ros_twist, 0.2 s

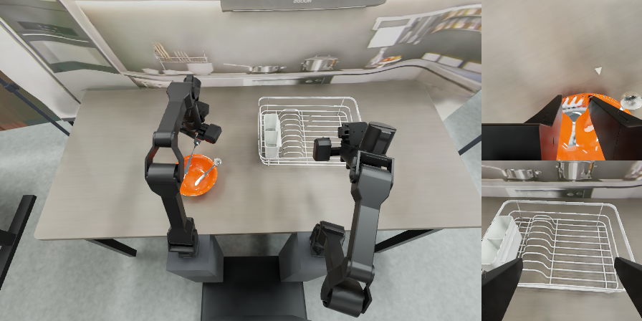R 258 -255 264, 82 2 -56, 3 -100 1, 86. L 362 198 132, 4 0 -100, -41 -91 -2, 20. Camera -163 26 909, 48 2 -88, -1 -100 -2

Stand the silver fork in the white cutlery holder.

right_twist: {linear: {x: 0.000, y: 0.000, z: 0.000}, angular: {x: 0.00, y: 0.00, z: 0.00}}
right_gripper: {position: 0.086}
left_twist: {linear: {x: 0.185, y: -0.128, z: 0.107}, angular: {x: -0.03, y: -1.06, z: 0.09}}
left_gripper: {position: 0.014}
